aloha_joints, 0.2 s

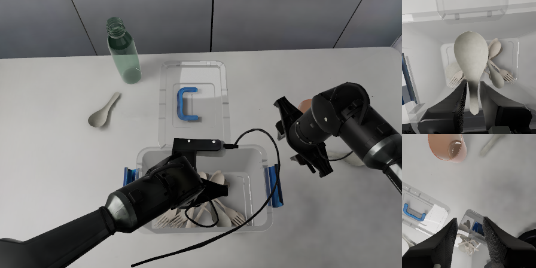R joints 21 91 -71 1 67 84, 297 -188 180, 12 6 -99, -89 -44 -14, 41. L joints -56 97 -72 6 62 -56, 215 34 143, 15 -1 -99, -3 -100 1, 18. Camera 45 10 834, 40 -2 -92, -5 -100 0
[-0.974, 1.701, -1.252, 0.108, 1.090, -0.969, 0.20, 0.368, 1.580, -1.232, 0.018, 1.172, 1.472, 0.44]

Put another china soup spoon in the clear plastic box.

[-0.998, 1.786, -1.181, 0.123, 0.944, -1.029, 0.00, 0.194, 1.635, -1.206, 0.094, 1.178, 1.461, 0.45]
